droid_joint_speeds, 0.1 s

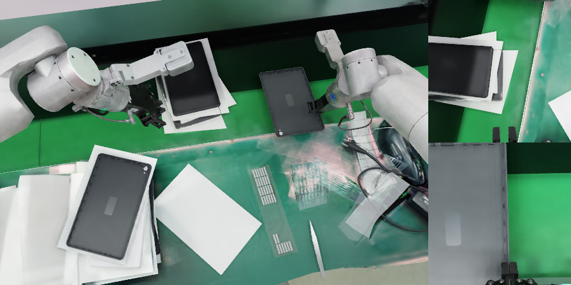R joints 81 21 -109 -50 117 52 -17, 582 -191 26, 23 6 -97, 28 -96 1, 1. L joints -88 62 91 -107 -59 56 -24, 462 176 183, 35 -34 -88, -86 -50 -15, 9. Camera 123 19 852, 38 5 -92, 12 -99 0

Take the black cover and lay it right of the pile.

[-0.05, -0.04, -0.02, 0.10, -0.07, -0.05, 0.09, 1.00, -0.78, 0.66, 0.66, -0.09, 2.43, -1.60, -2.98, 0.87]
